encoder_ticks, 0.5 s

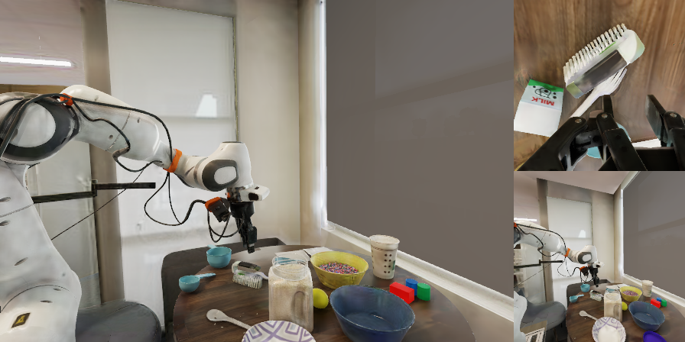R joints 3 -15 15 -131 6 127 20, 487 171 111, 16 9 -98, 6 99 10, 37. Camera 160 -561 407, 44 89 -6, 90 -45 -2
2081,1879,2219,553,2115,3497,2271,37

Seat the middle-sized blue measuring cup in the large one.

2070,2132,2216,858,2028,3345,2206,38
